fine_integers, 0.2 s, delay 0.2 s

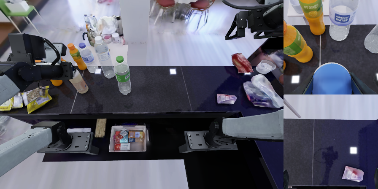R 276 -349 322, 49 1 -87, 3 -100 1, 98. L 276 305 157, 70 -1 -71, -1 -100 0, 38. Camera -88 0 554, 51 -2 -86, -2 -100 2
27607,-34866,32196,-30347,-510,-7997,9820,27629,30532,15737,29023,-212,11959,3803

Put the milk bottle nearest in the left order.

27610,-34865,32201,-30346,-510,-8001,9820,27855,30528,19403,28885,-212,12293,0
